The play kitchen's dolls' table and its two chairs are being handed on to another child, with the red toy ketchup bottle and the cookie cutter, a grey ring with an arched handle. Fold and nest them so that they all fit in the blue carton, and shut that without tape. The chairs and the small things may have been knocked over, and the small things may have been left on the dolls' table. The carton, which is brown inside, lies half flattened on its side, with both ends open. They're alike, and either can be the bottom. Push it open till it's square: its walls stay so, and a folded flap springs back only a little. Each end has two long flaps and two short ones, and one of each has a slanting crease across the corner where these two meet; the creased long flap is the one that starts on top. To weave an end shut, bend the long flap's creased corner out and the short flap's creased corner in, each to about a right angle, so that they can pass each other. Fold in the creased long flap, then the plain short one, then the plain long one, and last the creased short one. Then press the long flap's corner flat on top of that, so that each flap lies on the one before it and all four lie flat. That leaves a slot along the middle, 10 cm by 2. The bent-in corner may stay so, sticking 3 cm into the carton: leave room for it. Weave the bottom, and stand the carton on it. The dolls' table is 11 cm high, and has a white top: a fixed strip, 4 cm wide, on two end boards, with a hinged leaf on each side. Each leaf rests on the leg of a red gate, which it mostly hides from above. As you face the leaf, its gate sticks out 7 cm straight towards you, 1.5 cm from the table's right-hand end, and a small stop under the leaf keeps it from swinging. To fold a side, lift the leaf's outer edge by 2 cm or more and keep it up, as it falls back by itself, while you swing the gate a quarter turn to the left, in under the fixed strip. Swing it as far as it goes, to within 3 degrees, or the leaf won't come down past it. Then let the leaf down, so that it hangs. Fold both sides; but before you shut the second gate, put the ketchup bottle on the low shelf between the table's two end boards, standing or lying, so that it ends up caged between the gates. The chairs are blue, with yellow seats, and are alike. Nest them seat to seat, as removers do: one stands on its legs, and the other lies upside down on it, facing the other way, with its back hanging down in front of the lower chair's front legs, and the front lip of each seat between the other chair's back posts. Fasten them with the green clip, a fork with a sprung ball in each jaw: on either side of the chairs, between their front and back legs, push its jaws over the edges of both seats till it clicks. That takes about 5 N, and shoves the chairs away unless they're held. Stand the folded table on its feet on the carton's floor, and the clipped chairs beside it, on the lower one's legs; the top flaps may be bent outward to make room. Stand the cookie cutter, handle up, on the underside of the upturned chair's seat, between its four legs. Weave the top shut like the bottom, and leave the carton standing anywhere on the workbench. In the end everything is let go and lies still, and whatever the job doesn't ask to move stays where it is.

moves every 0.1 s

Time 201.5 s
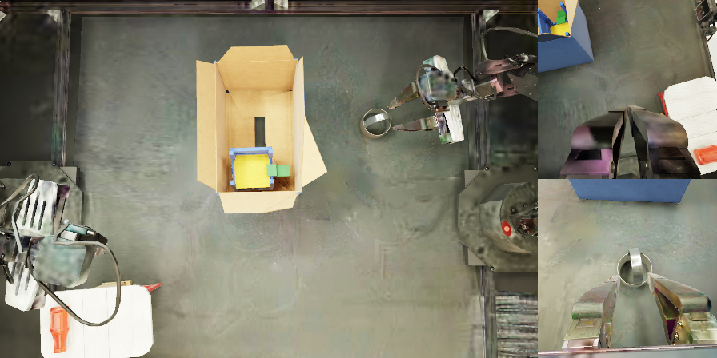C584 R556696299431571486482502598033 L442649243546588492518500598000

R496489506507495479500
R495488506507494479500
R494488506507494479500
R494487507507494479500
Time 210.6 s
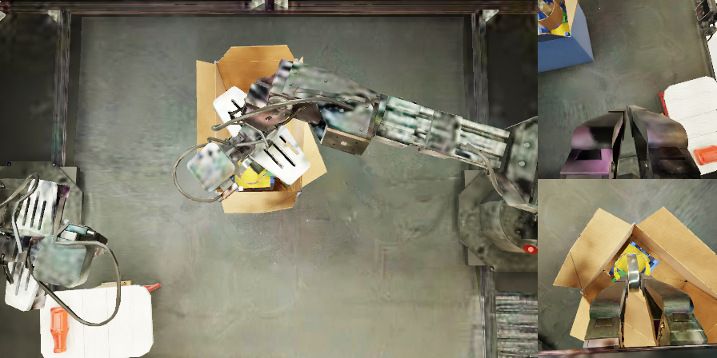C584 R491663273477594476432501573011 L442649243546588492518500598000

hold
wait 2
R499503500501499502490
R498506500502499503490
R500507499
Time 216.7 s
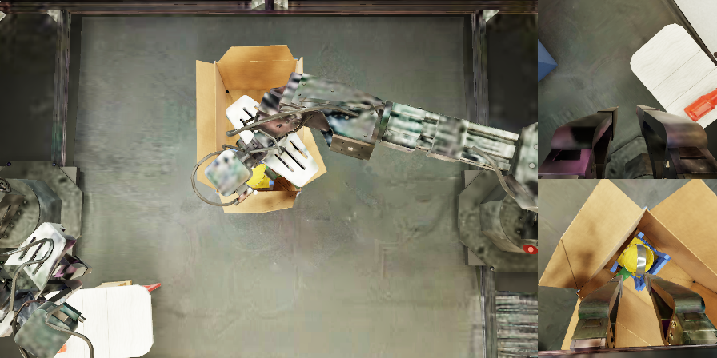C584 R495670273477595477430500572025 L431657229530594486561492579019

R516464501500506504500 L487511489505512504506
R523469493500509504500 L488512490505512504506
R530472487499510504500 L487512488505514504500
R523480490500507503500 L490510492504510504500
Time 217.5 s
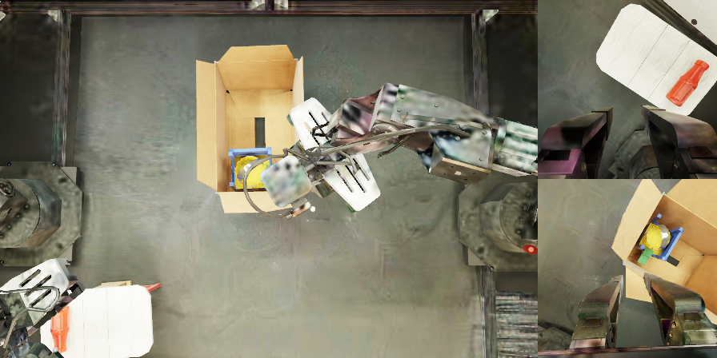C584 R513655266468593481445498584025 L425662221520597487580492559029

R524488487499507502500 L489509492504510503506
R528488484499508502500 L488510491504512504506
R532486481499510503500 L487511490505514504500
R523490486500507502500 L490509493503510503500
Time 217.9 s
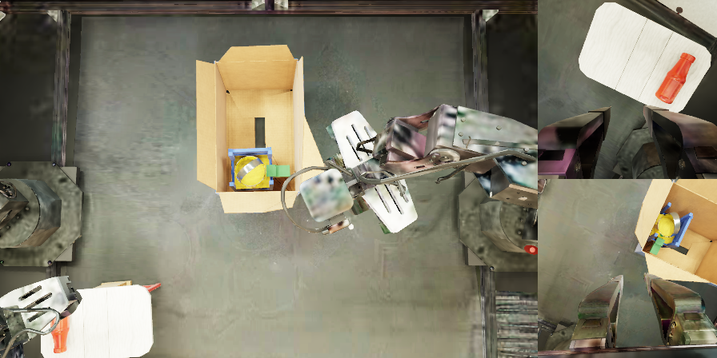C584 R523650260464592483454498589025 L422665218515598489587492548034

R524494486500507502500 L489509493504510503506
R528497484499508502500 L488510492504511504506
R532496481499509502500 L487510489505514504500
R524497487499507501500 L490508493504510503500
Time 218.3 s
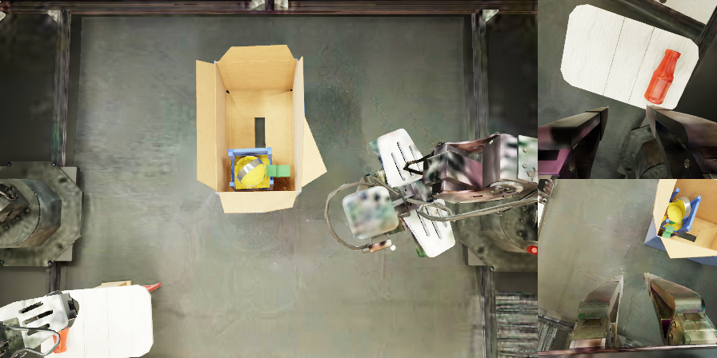C584 R533648255460591486463498593025 L418667214510599492593494536039

R524501486499507501500 L490507492503510503505
R528504485499508501500 L489507491503512503505
R530503482499508502500 L488508489504513504500
R523504486500506501500 L490506491503510503500
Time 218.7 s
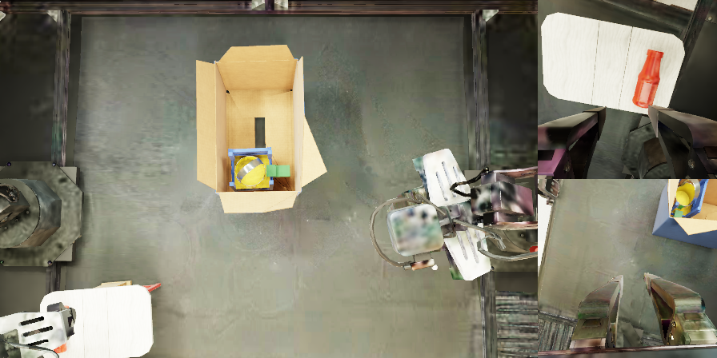C584 R544648249457589488472499596025 L415671211505600495597496524044

R519503489500506501500 L492504492502508502506
R517505491500506500500 L494502492501508502506
R515504491500505500500 L494501492501508501500
R512504493500504500500 L495500494501506501500
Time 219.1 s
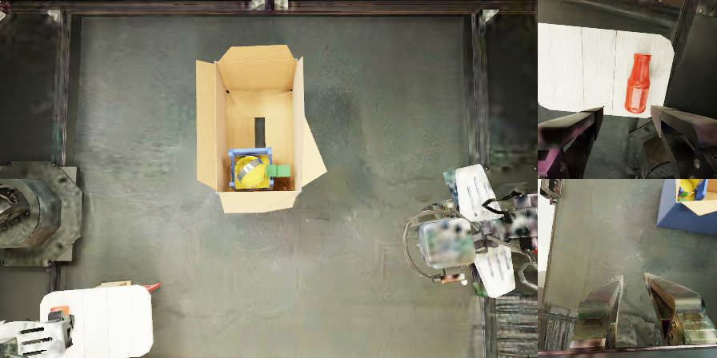C584 R551648245455589490478499598025 L413672209502600498599498516049

R509504495 L496500494501505501500
R507504496500503499500 L497499495500504501500
R506504497 L497499495500504501500
R505504497 L497499496500504500500
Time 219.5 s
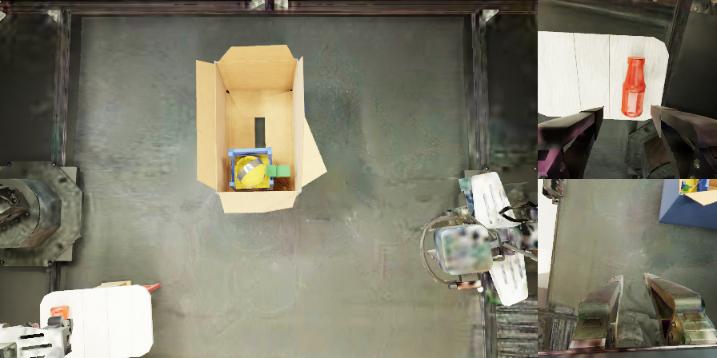C584 R554648243454588491481500598025 L412673208501600499599499512049

R504504497500502499500 L497499496500504500500
R504503497500503499500 L497499496500504500500
R503504498 L498499497500504500500
R500504500 L499498497
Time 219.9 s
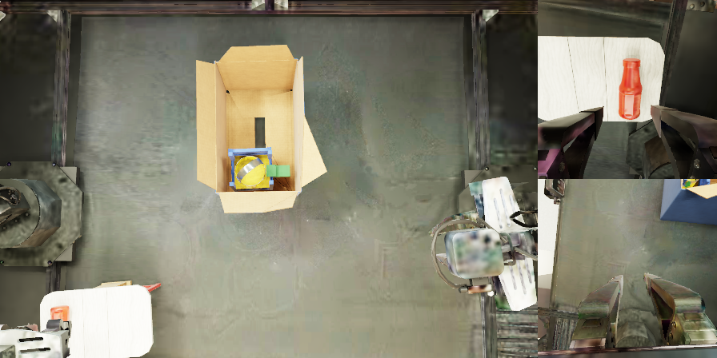C584 R556648242453588491483501598025 L411674207500600500600500509049

R498503501 L499497498
R497503501 L499498498
R497503501 L499498498
R497503501 L499497498
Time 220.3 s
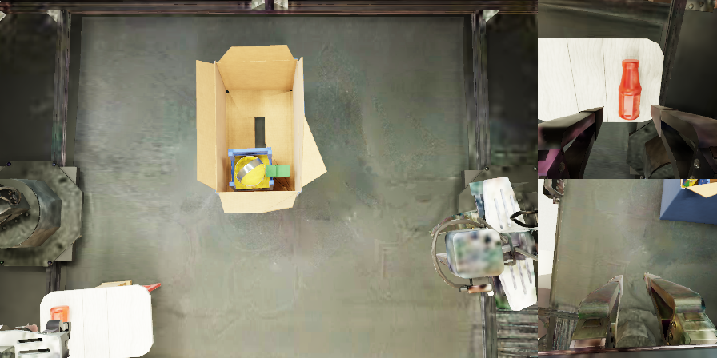C584 R556649242453588492483500599025 L411674207501600500600499508049

R497502500 L500497499
R498502500
hold
hold
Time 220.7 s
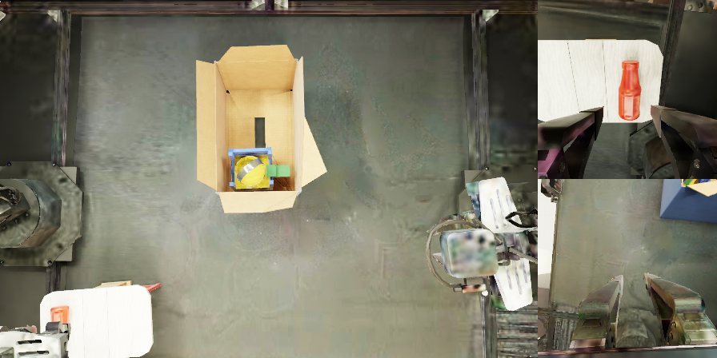C584 R556649242454588492483500599025 L411673207501600499600499508049

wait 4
L500512500500499500500
L499525500500498500500
L498532501
L497534503
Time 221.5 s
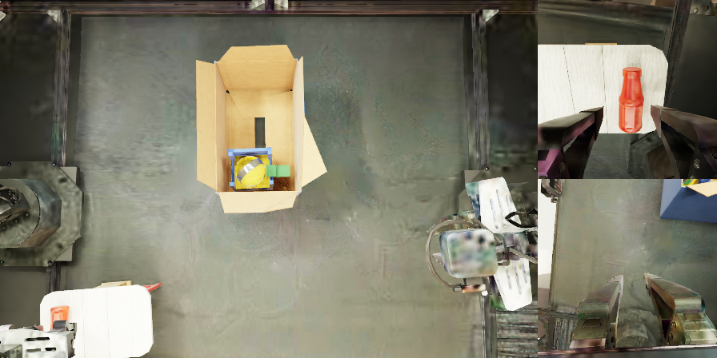C584 R556649242454588492483500599025 L412679206502600497600498508049

L497523504
L498514504
L497508504
L497506504
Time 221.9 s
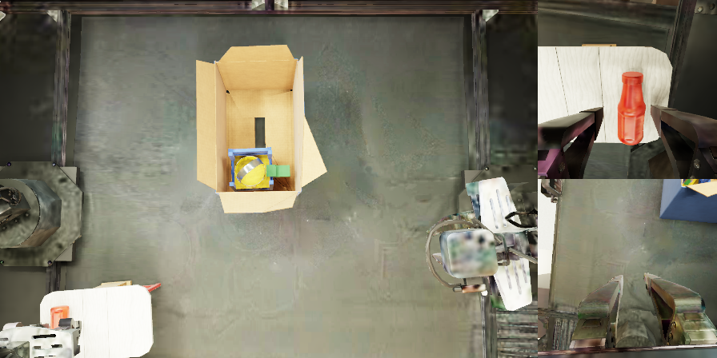C584 R556649242454588492483500599025 L412682206502600497600498508049

L497506505502498501500
L497506505502498501500
L498505503502499501460
L499503502501500501460
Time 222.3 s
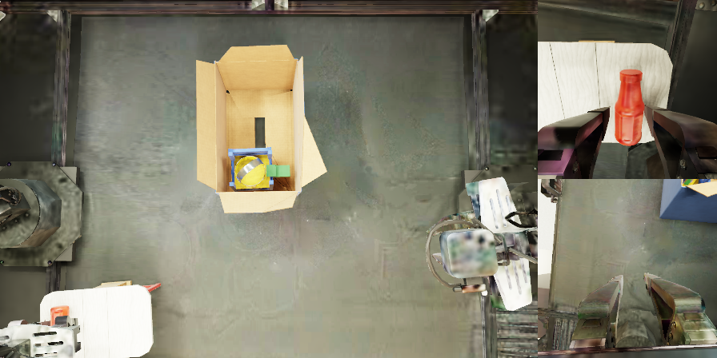C584 R556649242454588492483500599025 L411683207501600499600499509031

L499502501500500501464
L500501501500500500474
L500501501500500500474
L500500500500500500474
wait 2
L507485500500503500490
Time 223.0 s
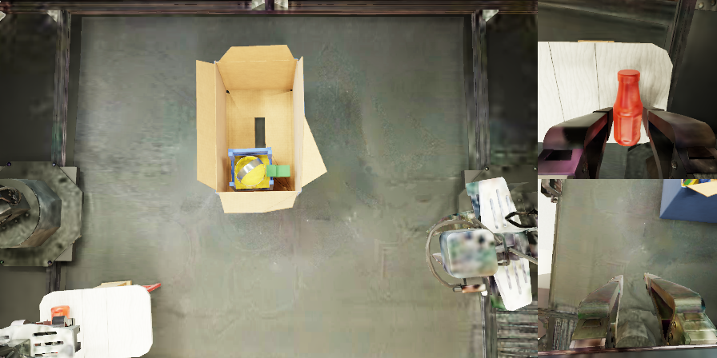C584 R556649242454588492483500599025 L411683207500600499600500509027

L514471500500505500490
L528473498500508500490
L539482495499510499490
L544491495498511499490
